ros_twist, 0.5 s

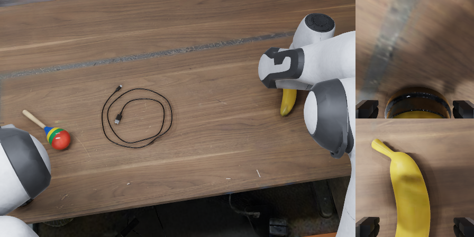R 582 -371 43, -1 -1 -100, -10 -99 1, 78. L 432 455 31, -33 -14 -94, 43 -90 -2, 78. Camera 27 65 1136, 41 -7 -91, -17 -99 0

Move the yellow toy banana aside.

right_twist: {linear: {x: 0.000, y: -0.001, z: -0.025}, angular: {x: 0.00, y: 0.00, z: 0.00}}
right_gripper: {position: 0.078}
left_twist: {linear: {x: -0.015, y: -0.007, z: -0.004}, angular: {x: 0.00, y: 0.00, z: 0.00}}
left_gripper: {position: 0.078}
